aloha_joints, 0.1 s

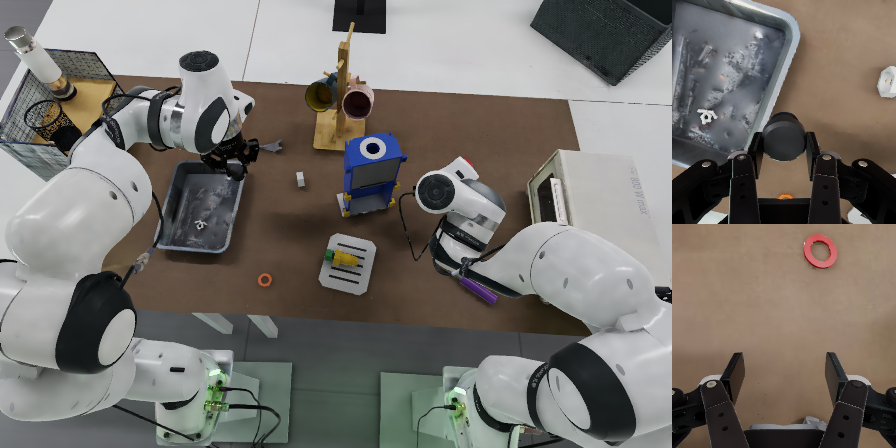R joints -8 -11 29 -147 -45 151 64, 499 -257 104, 48 -26 -84, -13 -97 23, 67. L joints -4 -8 -11 -125 -2 115 -29, 489 288 179, -3 3 -100, 32 -95 -4, 40. Camera -40 12 1045, 41 1 -91, 6 -100 1
[-0.071, -0.132, -0.186, -2.176, -0.029, 2.004, -0.515, 0.45, -0.144, -0.191, 0.505, -2.557, -0.788, 2.637, 1.116, 0.77]

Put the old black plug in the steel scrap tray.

[-0.045, -0.142, -0.154, -2.221, -0.044, 2.057, -0.508, 0.00, -0.144, -0.052, 0.447, -2.425, -0.652, 2.559, 0.879, 0.77]
